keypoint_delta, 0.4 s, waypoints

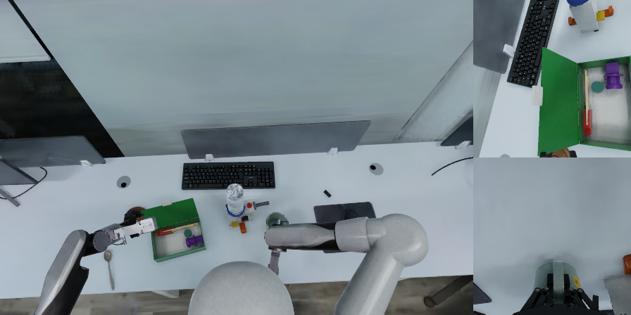R 128 1179 299, 5 97 24, -98 0 18, 12. L -376 1028 325, 24 82 52, 28 46 -84, 32. Camera 1252, -2 87 50, 100 2 0

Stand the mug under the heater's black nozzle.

R493515529487499505511499501 L486489561544492469543502484
